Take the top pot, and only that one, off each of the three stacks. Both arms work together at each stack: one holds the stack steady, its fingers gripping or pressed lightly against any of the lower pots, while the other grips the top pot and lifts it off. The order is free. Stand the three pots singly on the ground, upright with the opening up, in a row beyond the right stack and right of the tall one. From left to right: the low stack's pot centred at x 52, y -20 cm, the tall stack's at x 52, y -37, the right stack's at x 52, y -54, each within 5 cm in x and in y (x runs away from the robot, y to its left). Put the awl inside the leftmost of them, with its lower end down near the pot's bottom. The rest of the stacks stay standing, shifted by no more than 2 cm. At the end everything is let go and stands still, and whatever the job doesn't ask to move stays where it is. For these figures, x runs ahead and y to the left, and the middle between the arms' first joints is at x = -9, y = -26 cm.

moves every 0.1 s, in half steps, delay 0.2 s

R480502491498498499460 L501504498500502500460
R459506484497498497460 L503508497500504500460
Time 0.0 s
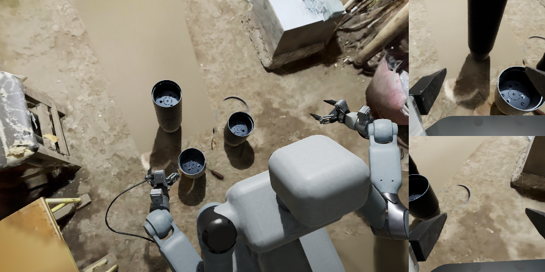C574 R638788378444559558573502569101e670745243 L458786306493557582599498510102e519745172

R437508475497496497460 L504512495500506500468e472470479
R428508471497496497461 L504514495500506500487e465464476
R427508473496496494473e503482484 L504520491498506499500
R425506472496494494485e509478489 L506520492499508497500
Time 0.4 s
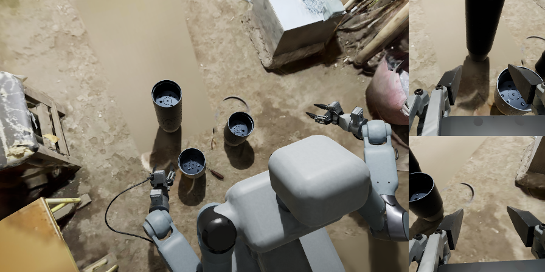C574 R628789375445561556572501570049e670745241 L459787306496556583600498506061e516742170

R424506469495494496500 L508520492501510498500
R424508469495494496500 L506522492500510500500e476482490
R450504481 L503518493e480482491
R450502481499496497500e514482502 L503518493500506500500
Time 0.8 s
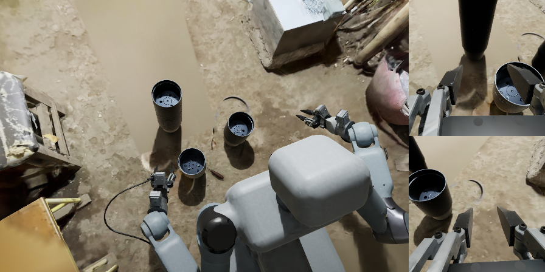C574 R614791369446566553570500571034e670743239 L460790305501555583600498500061e512739168

R442506477497498497500e518480503 L507518494501510498500
R423508467495494496500 L507526490501510498500
R450502479 L503516493
R450500481498496499500 L504518491498506499500
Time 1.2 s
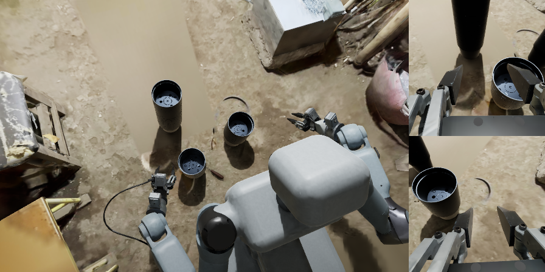C574 R604793365447568550569500573034e672741240 L461793304506554584600498494061e509737167

R441506479497496497500e520494524 L508518492500510500500
R422504473497494497500e526494535 L506524492500512500500
R450502479497496497500 L503518493498506499500
R448502480496496498500 L501518494500506500500
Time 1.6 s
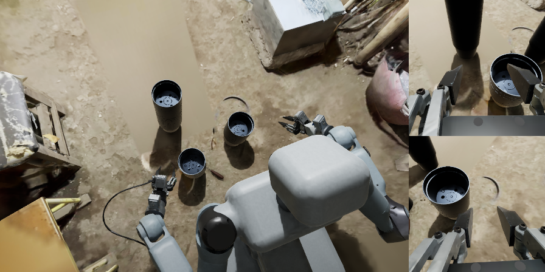C574 R593794362448570548567499574034e675740244 L463796303512554583599498488061e506737167

R439504480497496497500e578446592 L505518493501510498500
R426510464496492494500 L506524492501510498500
R454508471497494497500 L502516494
R451504477496494498500e532478588 L505518493500506500500
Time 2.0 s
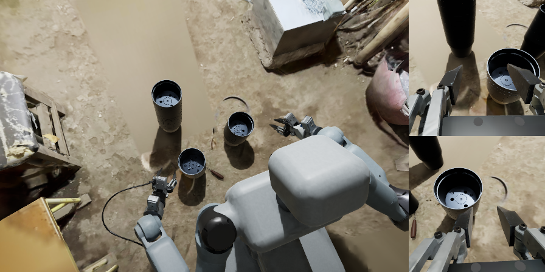C574 R582796358449573546566499575034e684735258 L464799302517553583598498482061e504737167

R441506479495496496500e534478628 L505518493500510500500
R426506470496492494500 L506522492500512500500
R451502477499494497500 L502516494500506500500
R452502479499496497500e495508587 L502516494500506500500
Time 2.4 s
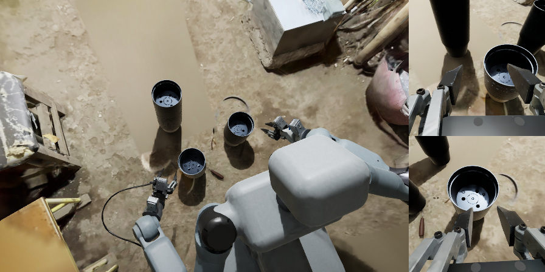C574 R572797354450576542565500576034e690731278 L465802300522553582597498476061e501737168

R442506477497498497500e483518617 L507518494500510500500
R427504473498492495500 L506524492500512500500
R451500481499494497500 L502516494500506500500
R451502483499496497500 L502516494500506500500
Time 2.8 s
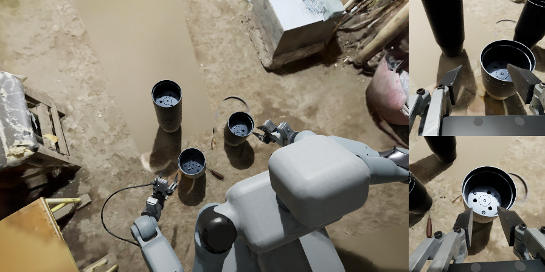C574 R561799349452578540563499578034e687735297 L466805300527552581595498470061e498737169

R441510479497496497500e446536594 L507518494500510500500
R426508475497494497500e430544603 L506524492500510500500
R454506487 L502516494500506500500
R452506486499496497500 L503516493501506498500
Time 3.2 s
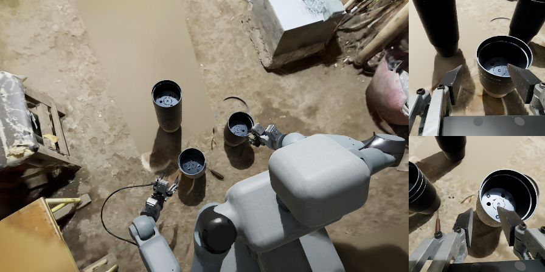C574 R551800345453580537562500579034e678743313 L467808299531552580593498465061e495738170

R444514483498496495500e429540559 L505518493501510498500
R428514476495494496500e412544567 L506522492500510500500
R456508490 L502514496500506500500
R456510490499498497500 L504516495500508500500
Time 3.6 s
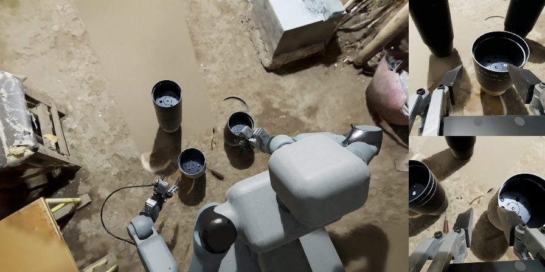C574 R540802341454582534559500580034e665751324 L468811297536551578591498459061e492739171

R446518483498498495500e426532536 L505518493502510501500
R430520476495496496500e409532544 L506522492500510500500
R457512493 L503516493498506499500
R458514491500496496500 L502514494500508500500
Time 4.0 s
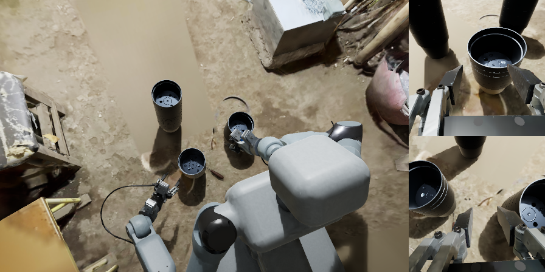C574 R529805337455584531558500582034e651757331 L470814296540551576589499454061e489740172

R445520485498496495500e427512534 L505518493503510499500
R431522479495496496500e410508542 L506524492500510500500
R460516496 L503516493
R459518493500498496500 L502512496500506500500
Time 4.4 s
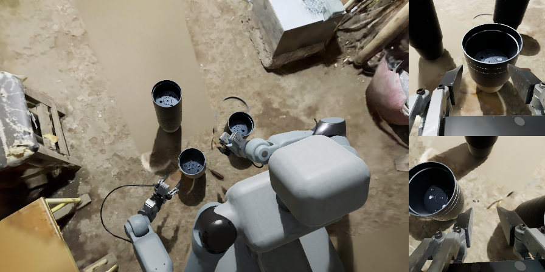C574 R518808334457586528556501583034e638761336 L471818295545550574586499448061e487741174

R453522488498498495500e435494531 L504512495501506498500
R448520484e431484540 L502514494500506500500
R461516499500498496500 L504510495
R476512496 L501506498
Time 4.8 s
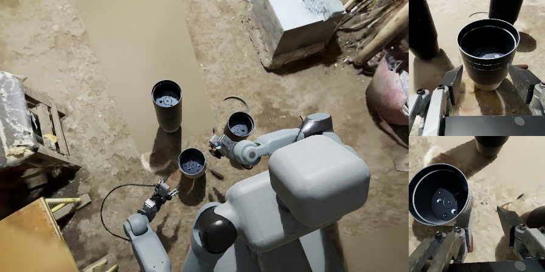C574 R510811332458587527555500584034e626760341 L471820294548550572584499445061e485741175

R481508498e468478528 L501506498500504500500
R482510497e466468538 L501506498
R479508498501498498500 L501506498
R486508498 L502506496
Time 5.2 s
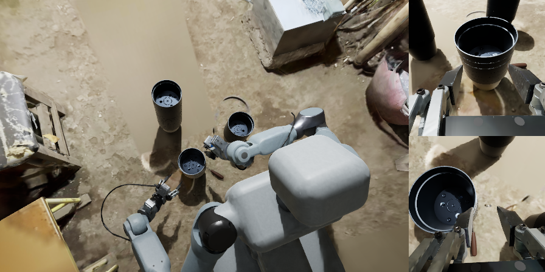C574 R505814330459588526554501584034e619757346 L471820294549550571582499443061e484742176

R487506499e473470528 L501504498500502500500
R488506497499498497500e472460536 L501504498
R488502503 L501504498
R487504501 L502504496500502500500
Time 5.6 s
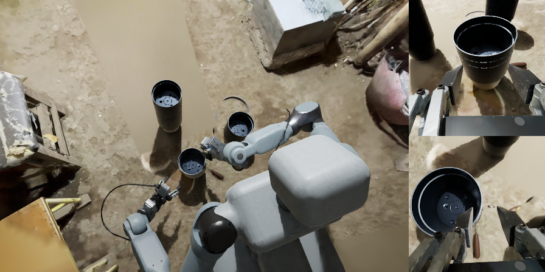C574 R502815329460589524554501584034e614753350 L472821294550550571582499443061e484742176

R490506498e476468525 L501504498
R494504498e481468524
R498498506
hold
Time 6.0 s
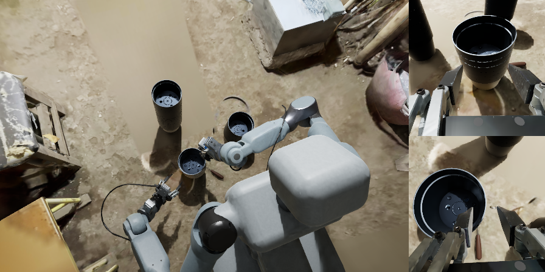C574 R500815329461589524553500585034e610749354 L472821294550549571582499442061e483742176

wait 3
R498506504 L504516502
R495512507499500497500 L508532506
R492520508497498497500e485478515 L512552512
R489524510497498497500e483472519 L517564516
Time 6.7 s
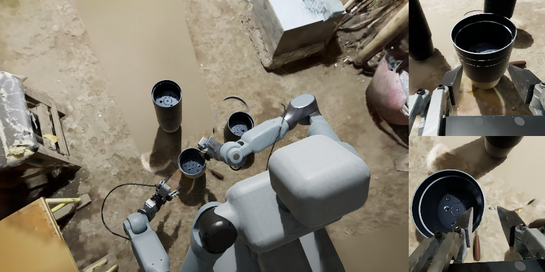C574 R500817330461589524553500585034e609747355 L473825294551550570581500442061e483744178

R494520515 L514554513499500497500
R493524510497500497500 L515544515
R492526508 L512536518
R492524509496500498500e486488507 L516532518
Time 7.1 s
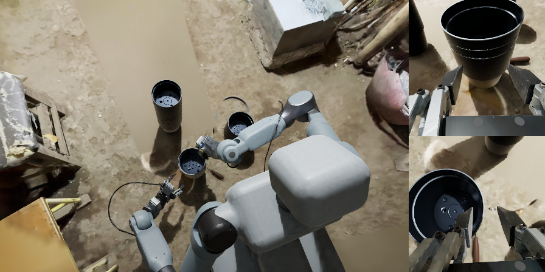C574 R498821331463590522552501585034e606744357 L476835297551550570581499441061e484750182

R496518505e487484510 L510520511
R497516507 L510508513
R497518503 L508502517
R497518503 L510498517
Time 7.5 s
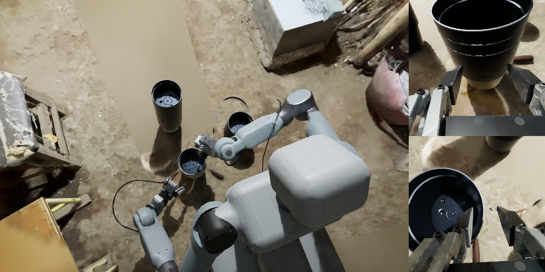C574 R497825333463591521552502585034e605742358 L478840299551550570581499441061e484753184

R498516499 L511496516
R498516499 L508494512
R497516497 L507494509
R499514497 L505492509
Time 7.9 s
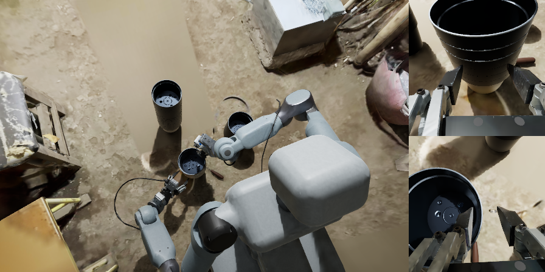C574 R497828333463591521552502585034e604743358 L480840302551550570581498441061e484754185

R499514497 L505492509
R499508497 L504496506
R499504497 L503498503
hold
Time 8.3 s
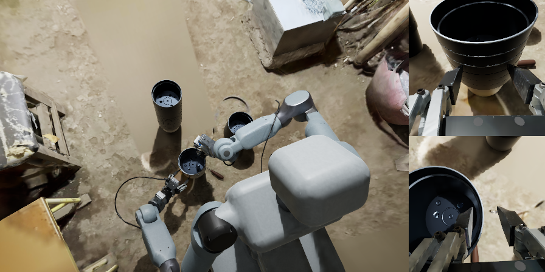C574 R496830334464591521553502585034e604744357 L480839303551550570581499441061e485754185

hold
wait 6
R499500497501500498466
R496500494501500498466
R498500495500500500477
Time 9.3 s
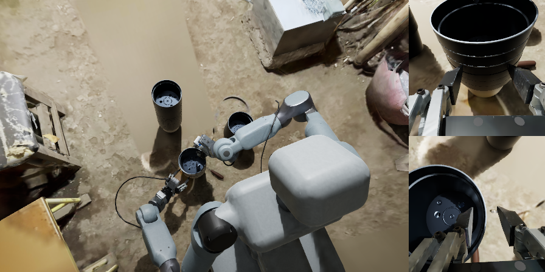C574 R496830333464591521552502585023e603744357 L480839303551550570581499442061e485754185

hold
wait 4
R500484500 L499498502
R499468502
R495442502 L501498503
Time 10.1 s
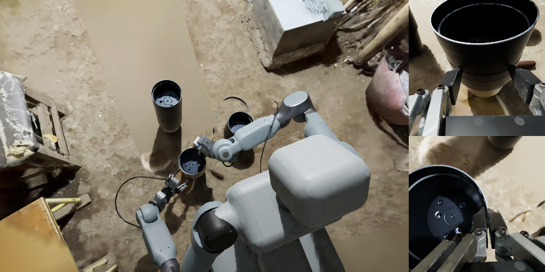C574 R496830332464591520553502585004e603743357 L481839303551550570581499442061e485754185

R492428503 L501498503
R489420504
R491426505
R492438503e486454522
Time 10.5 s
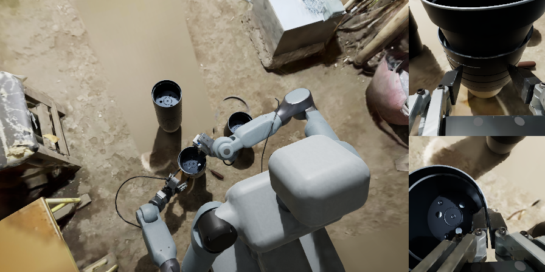C574 R496818332465591520553502585004e602739359 L481838304551550570581499442061e485754185

R494450504e483450523
R496466505
R497472501
R496474498e488466512
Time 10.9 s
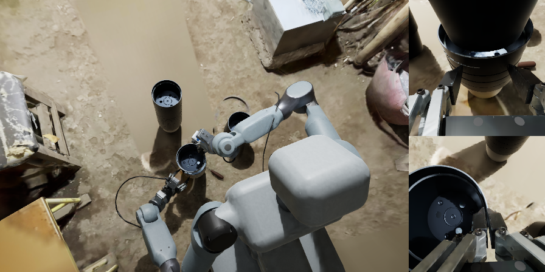C574 R495808333464591521553502585004e600732363 L481838304551550570581499442061e485754185

R493472501e485458515
R495478502
R498484499
R498484499
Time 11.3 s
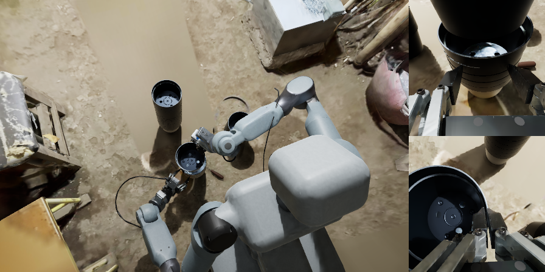C574 R495804333464591521553502585004e599727365 L481838304551550570581499442061e485754185

R496482500e490468509
R496484500e487464510
R497486501
R500494500
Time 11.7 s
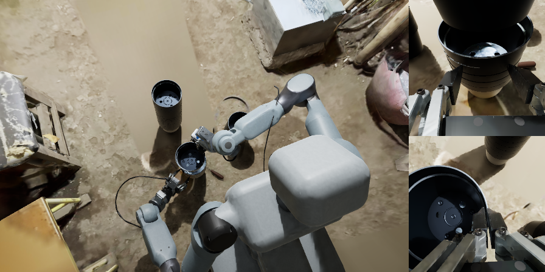C574 R494801333464591521553502585004e598724366 L481838304551550570581499442061e485754185

R498496499
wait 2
R512498518500502500497 L488496486
R524498536 L475494472
R535498554502506501497 L456482475
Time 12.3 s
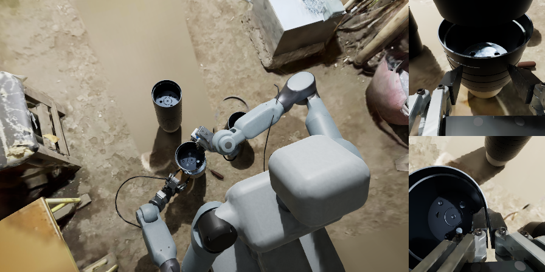C574 R495801334464591520553502585004e600722367 L481838303551549570581499441061e484753185

R537496560502506501497 L446472488
R542496559502506501497 L442466497
R541496561502506501497 L445464507
R542498559502506501497e557474505 L446462518500498500500
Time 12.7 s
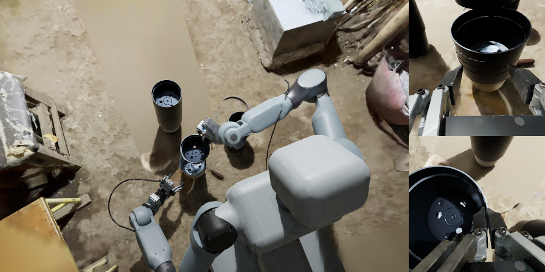C574 R503801346465591523557501582004e610719368 L472833300552549570581499441061e481751184

R540498563502506501497e556472502 L447458527
R525498539 L467474516
R525500539500504500497 L466474518501498503500
R530504552500504500497 L460466522
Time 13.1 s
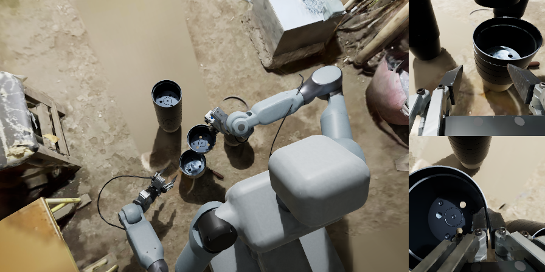C574 R510801356465590525560501580004e621715369 L463826304551549570581499442061e475749186

R541504572503508499497 L448454530502498501500
R522502544 L466470518
R518508545502504501497 L469474517
R519516556502504501497e522480499 L462466523498498499500
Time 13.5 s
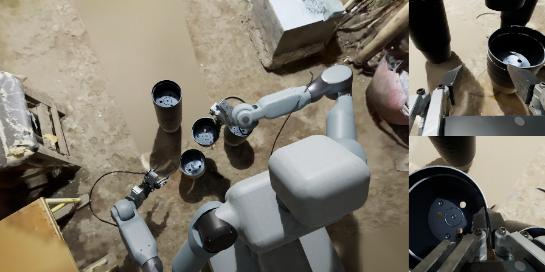C574 R516801366466590526562501578004e628713368 L457819309550549571582500443061e471749188

R531522574503508499497e525476498 L451452533
R518510549 L469470522
R510516548500506500497 L473472523
R504528556500504500497 L470464529500498500500
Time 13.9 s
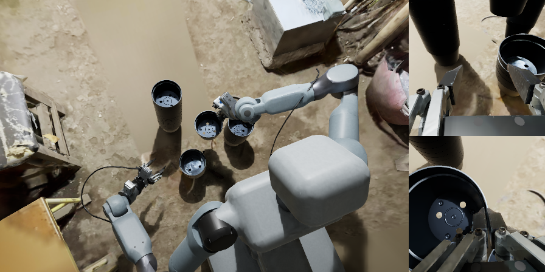C574 R520804376466590528565501576004e631711368 L450812313550549571582499443061e466748191

R512536573502508501497 L464450539e464482517
R512526544 L478468525e475482509
R504530541501506498497e485492504 L484470528501498503500
R492540549500504500497e471496507 L485464535
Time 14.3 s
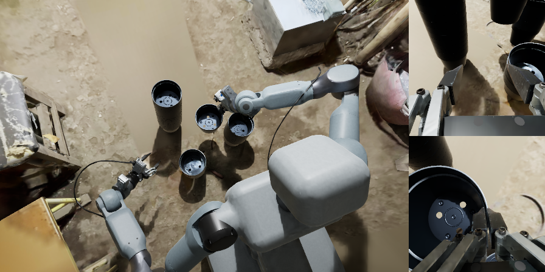C574 R521809386466589529567501574004e631711368 L445805319549549572583500444061e461746194

R492546564503506499497 L479448548
R500528546503506499497 L487466531
R492534534500506500497 L496470531500498500500
R480544541500506500497 L496464540
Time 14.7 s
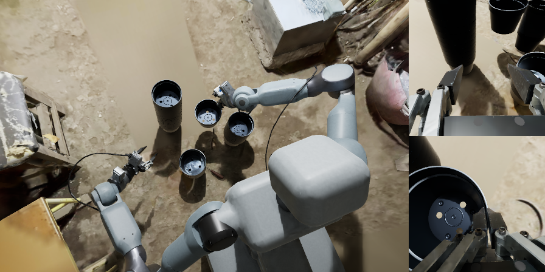C574 R519816395467589531569500572004e627712368 L442798326548550573584500445061e457745198

R480554552500508500497 L495446552
R491534535 L495466533
R493534536 L501470533
R480544541502504501497e456516501 L505466544501498498500
